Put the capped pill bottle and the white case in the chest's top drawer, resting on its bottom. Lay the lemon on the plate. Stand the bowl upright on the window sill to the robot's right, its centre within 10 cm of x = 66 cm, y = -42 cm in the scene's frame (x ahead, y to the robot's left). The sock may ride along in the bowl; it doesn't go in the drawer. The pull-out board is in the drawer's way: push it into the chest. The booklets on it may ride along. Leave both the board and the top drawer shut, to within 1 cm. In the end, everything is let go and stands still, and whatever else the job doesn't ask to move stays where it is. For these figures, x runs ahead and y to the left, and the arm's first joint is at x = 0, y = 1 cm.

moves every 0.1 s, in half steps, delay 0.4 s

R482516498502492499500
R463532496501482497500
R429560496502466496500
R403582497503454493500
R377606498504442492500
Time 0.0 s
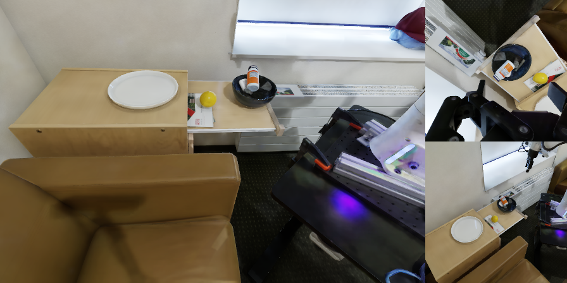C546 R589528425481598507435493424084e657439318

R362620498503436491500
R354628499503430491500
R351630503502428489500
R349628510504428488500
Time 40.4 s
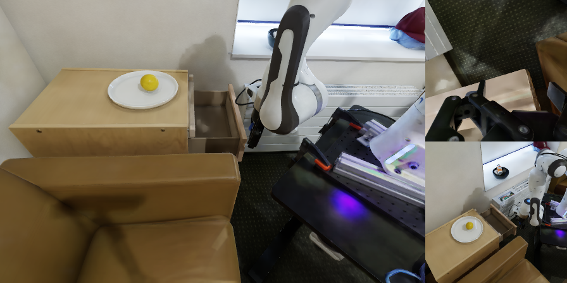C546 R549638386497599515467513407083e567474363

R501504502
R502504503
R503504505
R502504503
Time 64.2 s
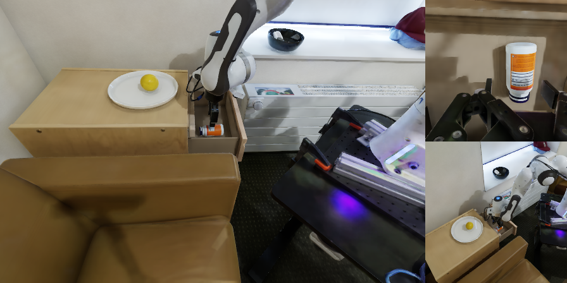C546 R510640416498600501508501400067e564485369

R623388597506534505500
R629406608507538507500
R624416616508540509500
R617418619511540512500
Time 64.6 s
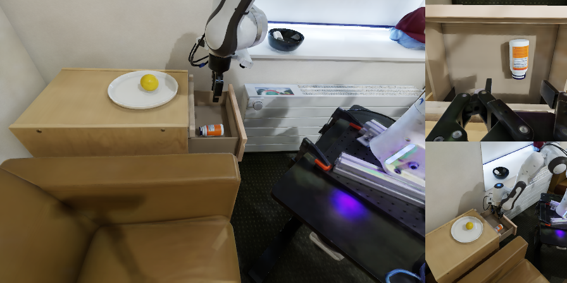C546 R513613422495600503504503400067e573466364

R609418619510540515495e579456523
R605418619510540515495e576460522
R606422624511540516495
R605424629513542515500
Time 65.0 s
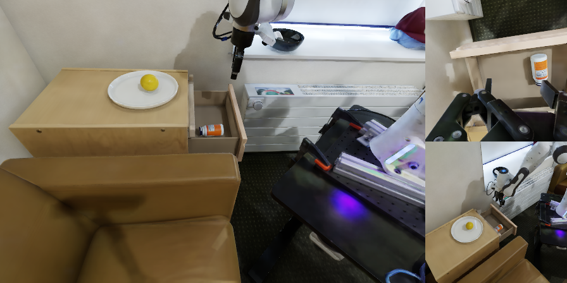C546 R532598439493599508486507401067e585455366

R604436635513542515500
R601448639513544515500
R597462650514544517500
R596472660516544516500
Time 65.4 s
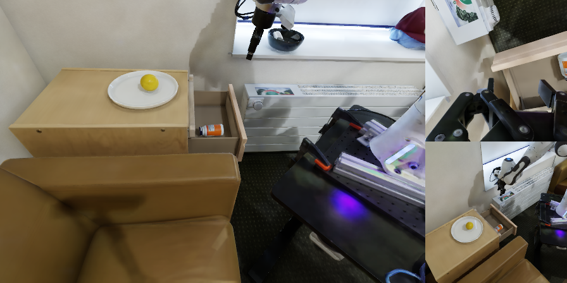C546 R548587459488598515467511406062e595450370

R593488669516544516500
R589506674517546515500
R584520680517546515500
R582530684517546515500
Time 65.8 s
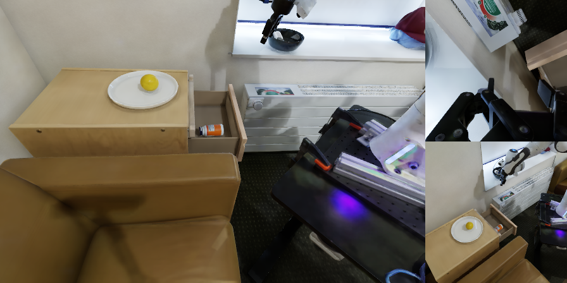C546 R565578478484596524445512417061e602449374

R576534676515542514500
R569532669515540514500
R556528647514536513500
R544524630512532511500
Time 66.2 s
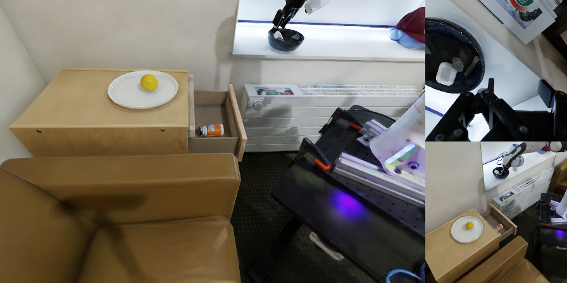C546 R581576500483592536426512434061e604453383

R525522602510524510500
R513518581507520507500
R504516558506514505500
R497512541505510504500e505530525
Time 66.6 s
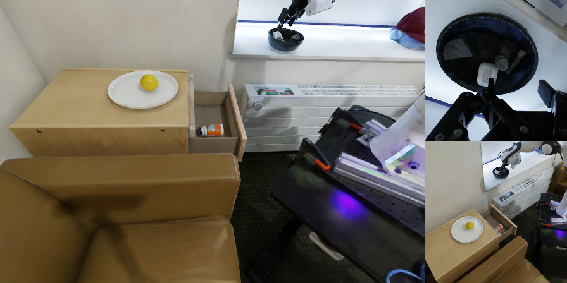C546 R593578518485589543415511448061e605462393

R496510529502506503500
R494510523
R498508521
R499508520
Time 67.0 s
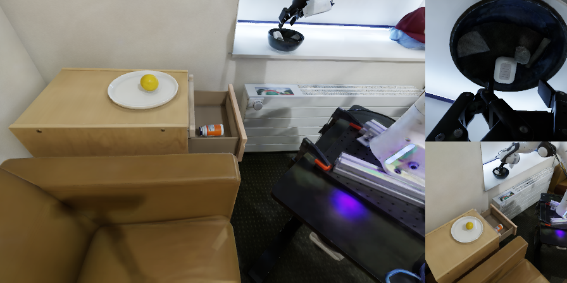C546 R597580528487587548410510457061e606468399

R500510517
R499508513
R500506507
hold
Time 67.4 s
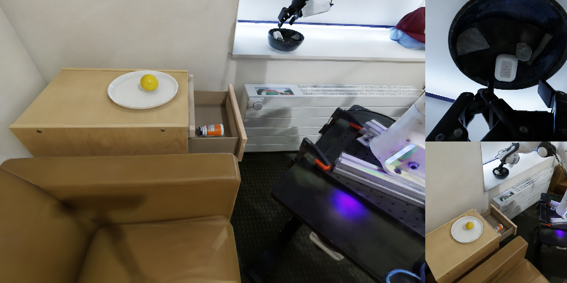C546 R597580530486586548410509458061e606469400

hold
hold
R501496497
R501498497
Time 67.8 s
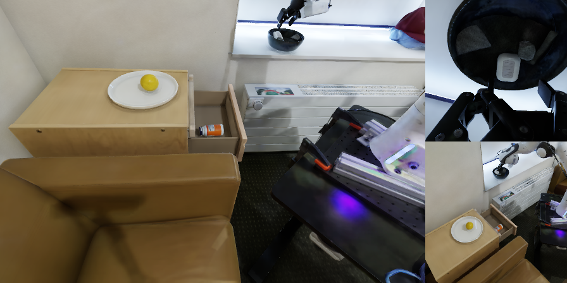C546 R597581532486586548409509459061e607471401

R501498497
R501498497
R501498497
R501498497
R499498496
R503514505500502500500
R506532515499504498500
R505556528
R501578543
R497580548
R494574548
R491558543
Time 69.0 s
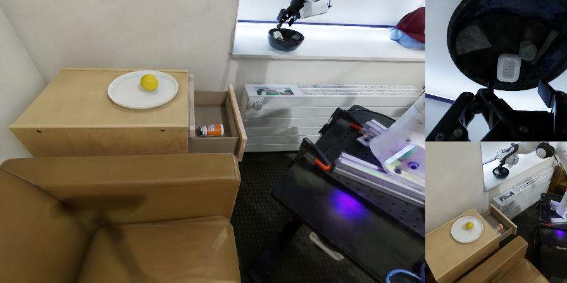C546 R597582532487586548409509460061e607473402

R490544538
R492528530
R493518522
R494512516501502502494
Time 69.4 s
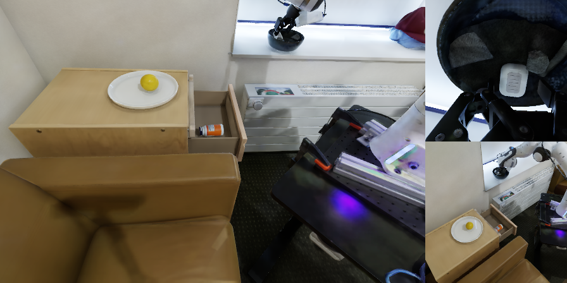C546 R597592536488587548409509460061e606481406

R495508511501502502494
R496508508501500502493
R498506504
R499504503
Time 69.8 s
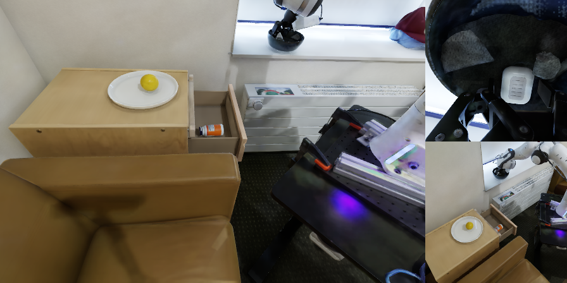C546 R597596539489587548409510461061e605486409

hold
R500500500500500500460
R499500498500500500460
R499500498500500500460
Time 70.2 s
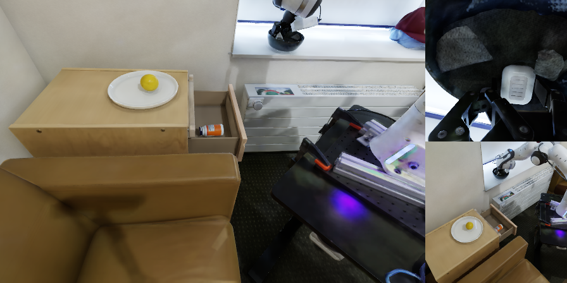C546 R596597540488586549408509461054e606488409

R499502498499500498460
R501484494499500498460
R502468489499500498460
R504440481499500498460
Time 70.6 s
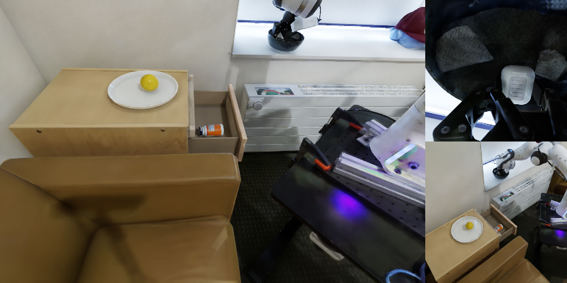C546 R596597541488586549408509461042e606488409

R507412471
R508402463
R510404452
R511424449493500500490
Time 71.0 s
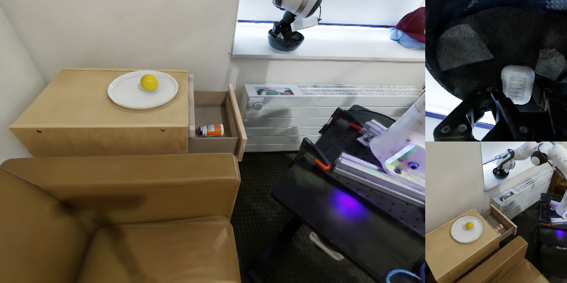C546 R596596541488586549408509461041e606487409

R511446449491500501490
R510470454492502498490
R509484460492500498490
R508492465493500497490
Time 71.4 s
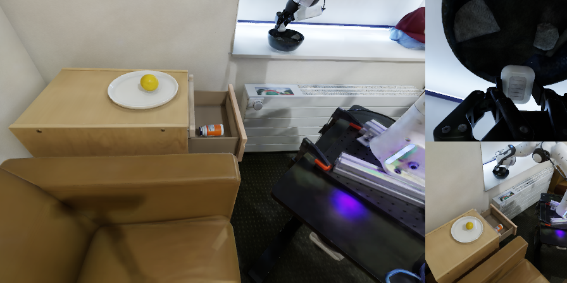C546 R596584542488585552408511461041e605481406

R507494468494502499490
R507494471494502499490
R505492472
R505490475
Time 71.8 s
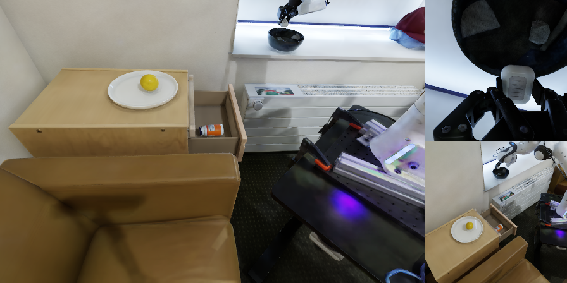C546 R597579539487585551408510461041e606476404

R502492482
R502494489
R501498494
R502502499
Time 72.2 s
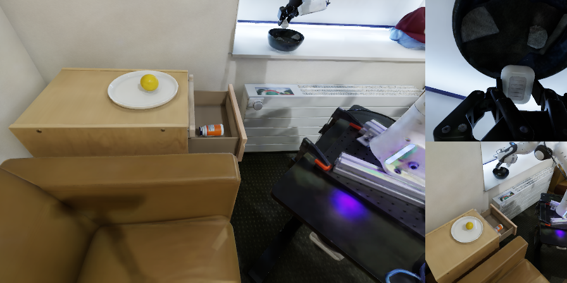C546 R597579537488586550408510461041e606475403

R499504503
R499504506
R499502506
R499502506
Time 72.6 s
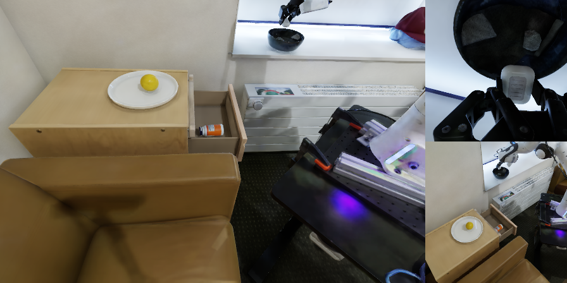C546 R597578535488587549408509461041e605472401

R499502506
R499502506
R500502507
R500502507
R488502489499494498490
R478502472498490497490
R455502432494478492490
R439502394492470489490
R422496357491460487490
R414488334490454485490
R413482319491452484490
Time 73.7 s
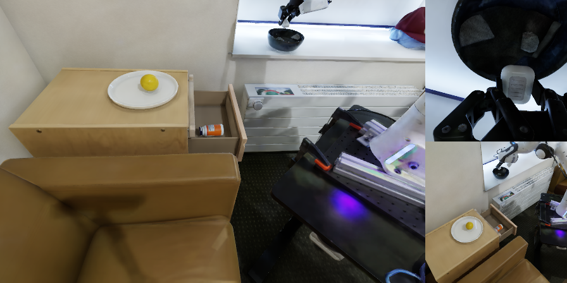C546 R597578534488587548409509461041e605472401

R414480314490450482490
R414486314492450481490
R415492318492450481490
R415502328492450481490
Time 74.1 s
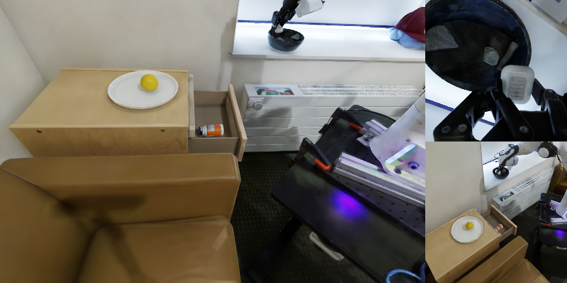C546 R584581518486590540418513444041e601465394

R411512337492448481490
R405524349490448482490
R399534361490450482490
R392546373489450484490
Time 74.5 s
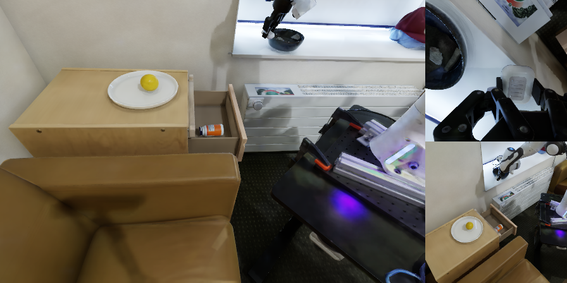C546 R567581493486594531435515426041e598456382

R386554385489450484490
R380566398489452484490
R376576409489452481490
R369584420489452481490
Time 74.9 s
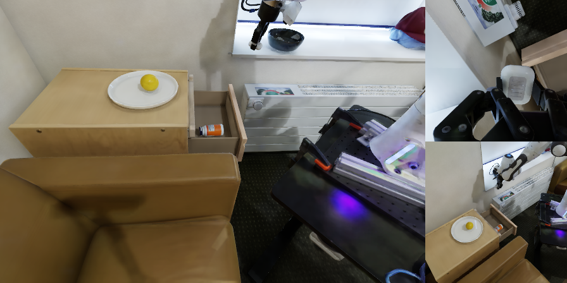C546 R551586471488597523457516411041e594453374

R365592428490452482490e425578515
R376614440490458485490e423596526
R391634452491464487490
R424660475493476490490
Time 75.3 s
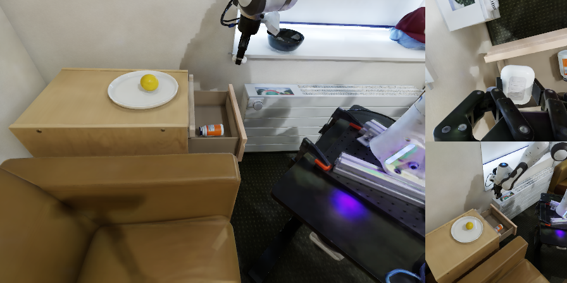C546 R533595453493599514480513403041e586456371

R445680492495482493490
R467686506498490497490
R474686515501492502490
R478664520502494506490
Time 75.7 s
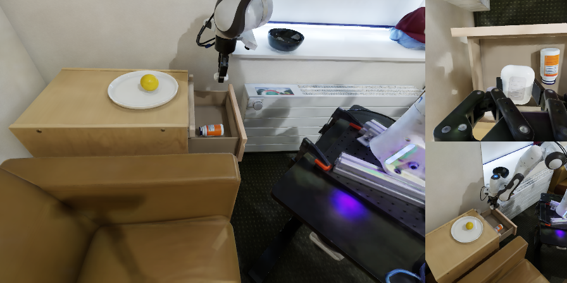C546 R516610441498600508502508400041e576468372

R476644522502496506490
R475610520500498507490
R474586518500498507490
R471562515501498509490
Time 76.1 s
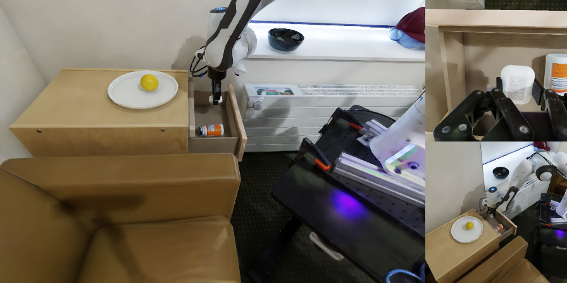C546 R514635438503600506507506400041e567486376

R475550513501500509490
R478540510500500507490
R481536508500500507490
R481528508498500508490
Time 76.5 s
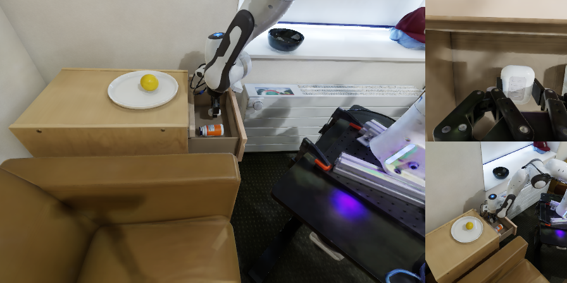C546 R514652439503600507508507401041e564500380

R483520507498500508490
R483512507498502508520
R485508506500500507520
R486508505500500507520
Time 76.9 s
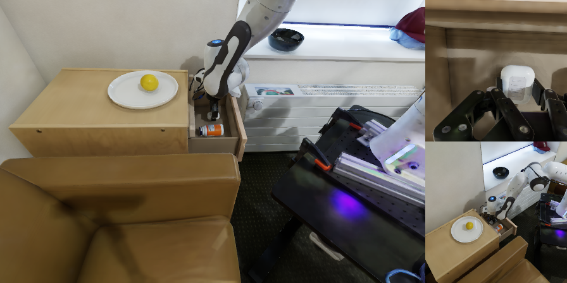C546 R513657439503600507509507401041e564506380

R488508504500500507514
R490508502499500506505
R494508502
R497504502
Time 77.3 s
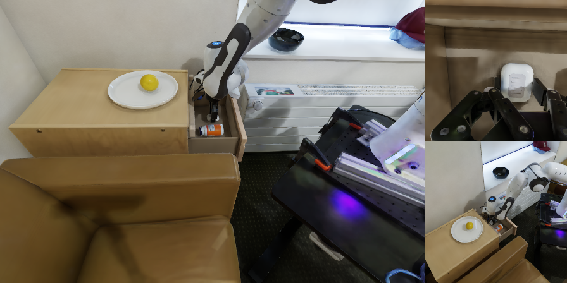C546 R512658440502600507508507401051e564508381

hold
hold
hold
hold
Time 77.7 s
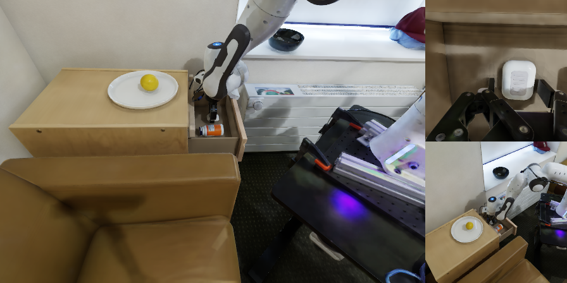C546 R511659440500600507507507401060e564508382

hold
hold
R502478499
R502458499
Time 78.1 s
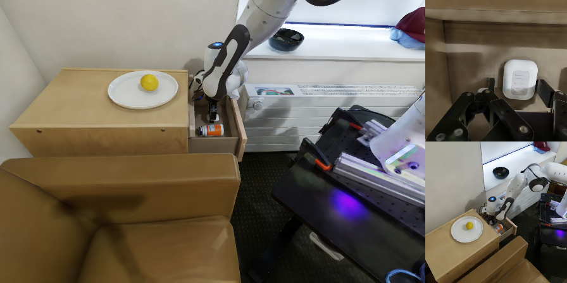C546 R511660441499600507508507401060e564509382

R502412499
R505372497
R516340491
R529322482497500495500
R562342469494500495500
R591368459492500496500
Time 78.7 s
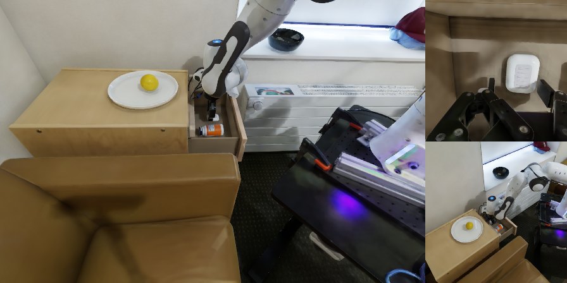C546 R509656442498600508508508401060e565506381

R638414446490500500500
R672448436487500506500
R686470434488500511500
R687478433487500514500
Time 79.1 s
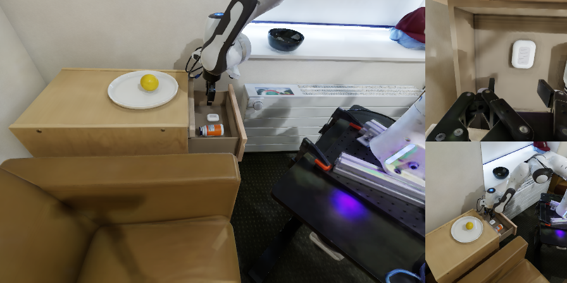C546 R507635444495600509508509401060e568489380

R662486439490500510500
R634492444491500508500
R585518453495498506500
R544544462
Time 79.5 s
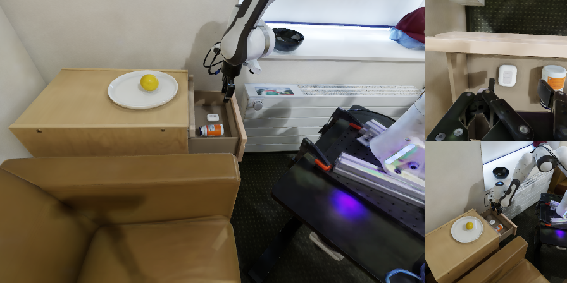C546 R527629439492600504508504400060e578476384

R506552469
R478554476
R464540483
R455522492
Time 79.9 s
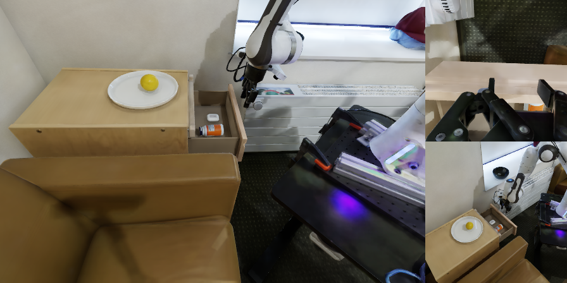C546 R546632434487599499507500400060e590472392

R457510498
R460504499
R464502498
R456502496500504500500
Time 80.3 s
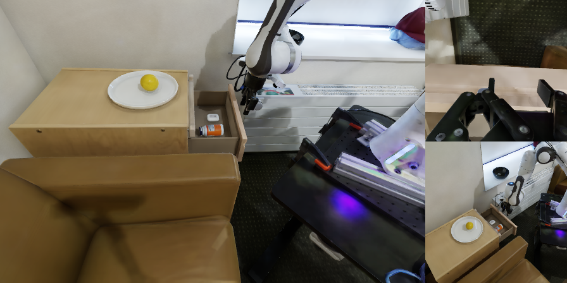C546 R545638430486599498509500400060e589476394

R431502495498504504500
R407500492497504507500
R383500489497504509500
R366500489496504512500
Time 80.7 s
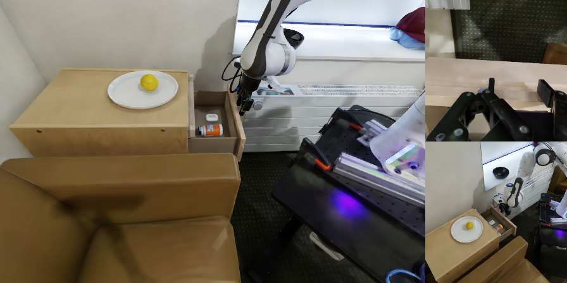C546 R540639430485599499510501401060e586478394

R354500487496504515500
R352500486496504515500
R354500487496504515500
R357500487496504515500
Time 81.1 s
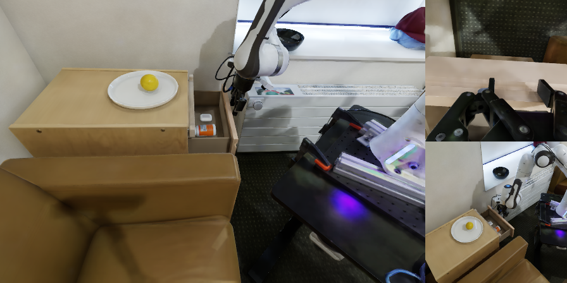C546 R531639430483598499510501400060e584480393

R374500487496504512500
R388500490495504511500
R410502490496504508500
R428502491495504503500
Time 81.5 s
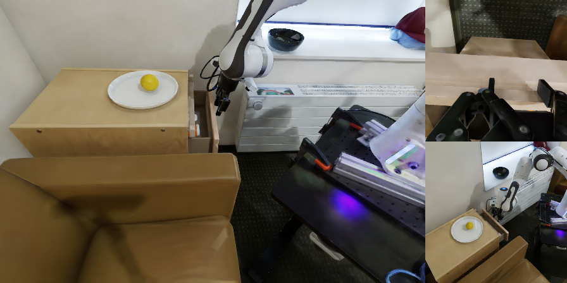C546 R513639428475597499510501400060e580485392

R441504492
R450504491
R455504492
R458504492
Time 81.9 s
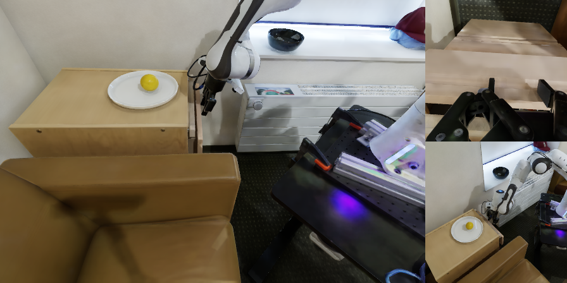C546 R499639427469595498510502400060e576490391

R468504493
R477504494
R484504494
R487504495
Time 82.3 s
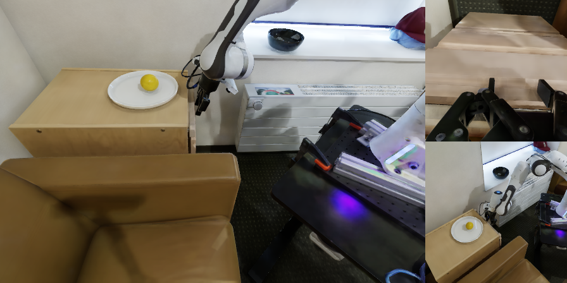C546 R494639427468595498509501400060e574492390

R487502495
R485502493
R487502492
R487500492
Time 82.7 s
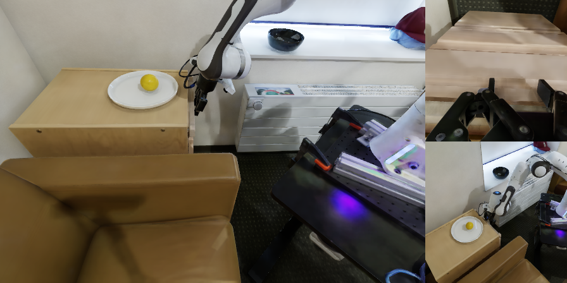C546 R492639427469595498509500400060e573493389

R487500492
R487500492
R487500492
R487500492
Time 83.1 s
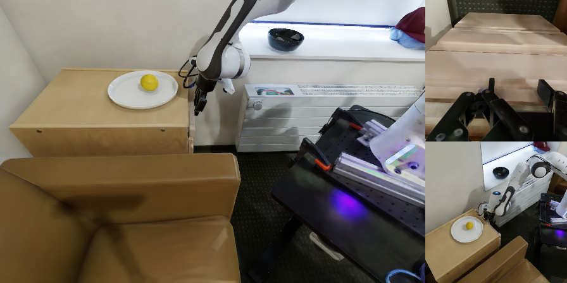C546 R492639427470595497508500400060e573493388

R487500492
R508500494
R529500497
R559478498500500500506
R589454502500500500506
R606414502500498500515
R614376499500496500509
R606362492502496499514
R599366485502496499505
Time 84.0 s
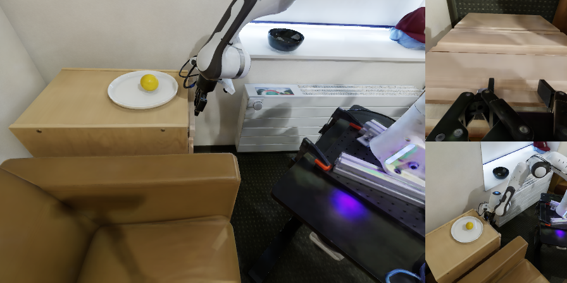C546 R493639427469595498507500400064e574492389

R588394476501494497507
R577424471499494496500
R565454472498494494500
R555476474498494494500
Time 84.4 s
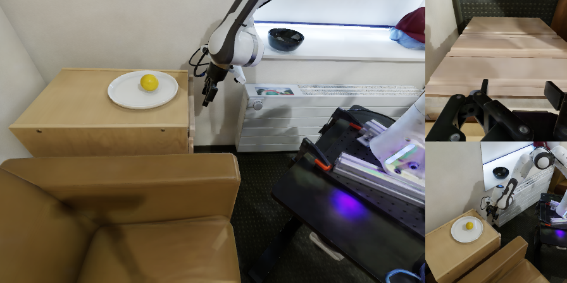C546 R502627431468595498505500400079e582481391

R546486475498494494500
R542490480498496497500
R539490483
R537490484
